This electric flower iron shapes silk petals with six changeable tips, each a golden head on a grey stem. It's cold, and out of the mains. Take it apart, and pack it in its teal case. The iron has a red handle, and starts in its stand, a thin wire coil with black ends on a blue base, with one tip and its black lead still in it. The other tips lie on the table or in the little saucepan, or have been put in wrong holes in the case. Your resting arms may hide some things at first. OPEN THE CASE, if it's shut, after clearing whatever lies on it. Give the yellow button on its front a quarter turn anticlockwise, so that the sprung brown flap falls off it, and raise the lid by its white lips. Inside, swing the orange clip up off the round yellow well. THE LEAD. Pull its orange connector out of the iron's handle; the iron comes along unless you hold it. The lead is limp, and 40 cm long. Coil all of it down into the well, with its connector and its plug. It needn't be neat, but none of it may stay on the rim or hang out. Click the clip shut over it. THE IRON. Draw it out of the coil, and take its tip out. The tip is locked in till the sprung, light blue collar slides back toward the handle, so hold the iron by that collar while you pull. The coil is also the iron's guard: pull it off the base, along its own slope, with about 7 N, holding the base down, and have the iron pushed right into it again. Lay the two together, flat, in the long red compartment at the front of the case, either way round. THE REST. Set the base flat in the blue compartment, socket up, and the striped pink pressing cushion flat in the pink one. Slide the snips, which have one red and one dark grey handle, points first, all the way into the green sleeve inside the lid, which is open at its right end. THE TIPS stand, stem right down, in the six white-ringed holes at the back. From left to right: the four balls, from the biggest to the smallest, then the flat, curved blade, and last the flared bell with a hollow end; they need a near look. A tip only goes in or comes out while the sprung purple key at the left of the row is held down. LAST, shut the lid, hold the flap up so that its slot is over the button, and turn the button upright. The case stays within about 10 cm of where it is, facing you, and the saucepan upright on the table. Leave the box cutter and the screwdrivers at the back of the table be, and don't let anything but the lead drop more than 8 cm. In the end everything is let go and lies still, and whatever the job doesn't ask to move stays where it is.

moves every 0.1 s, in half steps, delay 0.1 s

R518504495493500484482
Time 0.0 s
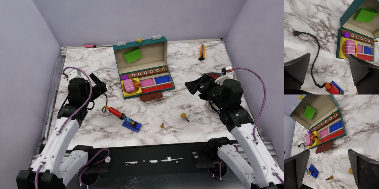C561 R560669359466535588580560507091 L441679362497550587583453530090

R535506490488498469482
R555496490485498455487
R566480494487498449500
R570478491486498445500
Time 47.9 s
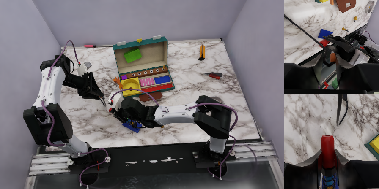C561 R463699337420548537542500591036 L449675350567572516572431508029

R496494498 L484418561557494516490
R496494496 L487434545545496513490
R496494496 L489434547543496515490
R496494496 L489434549543494517490
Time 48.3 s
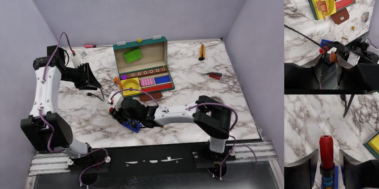C561 R463699338421548538543500590048 L447665357563570533575434495029

R496494496 L491448543535494516490
R521494485493498492500 L495434544543494517490
R548494475489498481500 L499424546547492519490
R550494475489498481500 L499436542541494517490
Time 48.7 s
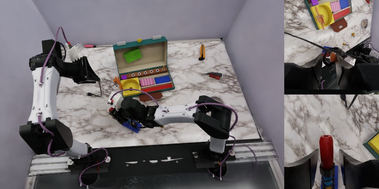C561 R464699337421549538543499590048 L447658361560567545578439487029

R558488472482500473500 L505424544547492519490
R564496470476502466500 L509418544551490521490
R554508472478502465500 L507432540543490517490
R560500474474502464500 L514420535549490519490
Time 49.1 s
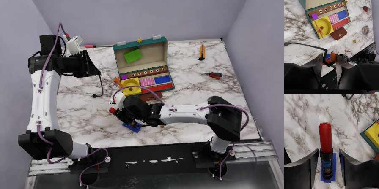C561 R472697335428560535542498591048 L449649365555561557582447477029

R572498473471504460500 L518412535553488519490
R584494472467506456488 L532404534562486522490
R592490472467508454488 L538398530568486522490
R594490470467508454492 L542402523567484520490
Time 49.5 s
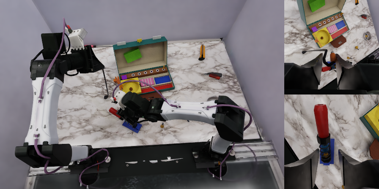C561 R480696333440575530544499590041 L455638366551552568585459467029

R598492468465508452500 L541414521565484520490
R598494468465508450500 L542420525563482518490
R598494468465508450500 L542420527565480518490
R598498470465508448500 L538414530567478516490
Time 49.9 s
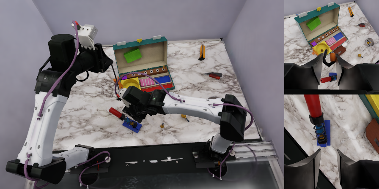C561 R492693331456587522546501589036 L467628364549536579587476457029

R598506468464508446500 L536406528569476516490
R598514468464508444500 L528414528561478514490
R598516468464508444500 L524428525553480511490
R594516468464508446500 L530438532534484506490
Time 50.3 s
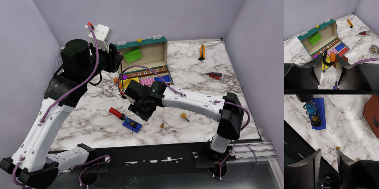C561 R502691329475596513549501587036 L477619364548520586588494453029

R588514472467508448500 L545444537520490503490
R570512473471506458500 L539450540514492499490
R564516474473506460500 L530446560514494497490
R563520476473506460500 L519450571514494497490
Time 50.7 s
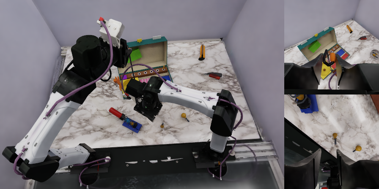C561 R512692328494600503552501585036 L485614367548515586587499451029

R555518478476506464500 L513446569514494495490
R553526483473508462500 L505458572514494495490
R551530481473506462500 L494470567512494497490
R545526481476506466500 L490470559514494497490
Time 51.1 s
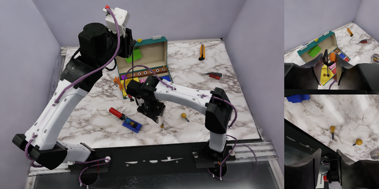C561 R518695328507600496555500584036 L488612375548515586587499451029

R535528484480506471500 L489468553514494497490
R525526486482504477500 L491470543514494497490
R519524489485504479500 L488466539516492497490
R517522489485504481500 L488466533516492497490
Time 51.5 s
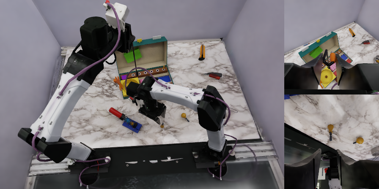C561 R520700328515598491556499583036 L487613381547516587588498452029

R517520489487504483500 L492466527516492497490
R519516487487504485500 L493464522516494497490
R519516487489504487500 L493464520516494497490
R521520485489504487500 L493464518516494497490
